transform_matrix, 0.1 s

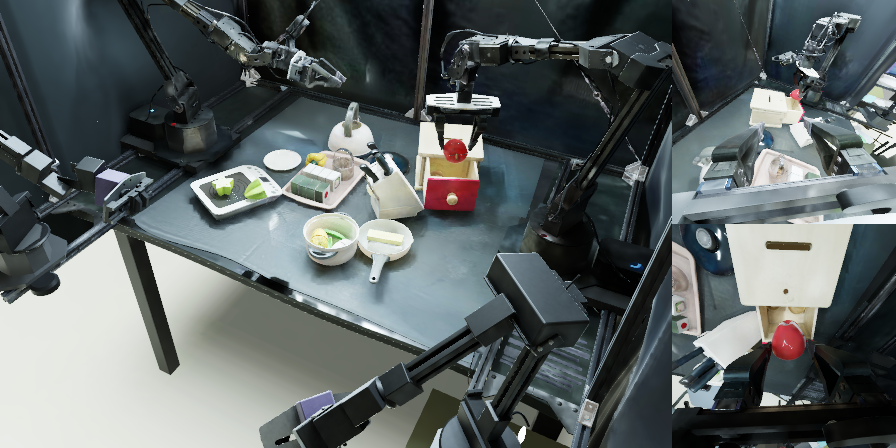R 102 -210 161, 1 1 -100, 40 -92 0, 50. L 117 90 241, 27 -95 -18, -91 -31 28, 59. Camera -948 -481 799, 68 37 -63, 48 -88 0
right matrix: 0.916 0.401 0.014 0.102 0.401 -0.916 0.007 -0.210 0.016 -0.001 -1.000 0.161; gripper: 0.050
left matrix: 0.316 -0.909 0.270 0.117 -0.084 -0.311 -0.947 0.090 0.945 0.277 -0.175 0.241; gripper: 0.059

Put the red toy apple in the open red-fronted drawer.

right matrix: 0.914 0.406 0.001 0.103 0.406 -0.914 -0.015 -0.208 -0.005 0.015 -1.000 0.143; gripper: 0.038
left matrix: 0.315 -0.910 0.270 0.117 -0.084 -0.311 -0.947 0.090 0.945 0.276 -0.174 0.241
